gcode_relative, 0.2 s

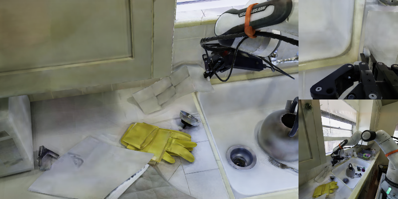R 705 217 107, 13 37 -92, -10 93 35, 9. Camera -137 537 937, 67 -9 -74, -14 -99 0

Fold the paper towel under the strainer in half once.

G91 G1 X-0.2 Y0.1 Z-1.5 A0.2 B-0.1 C0.1 S0.0
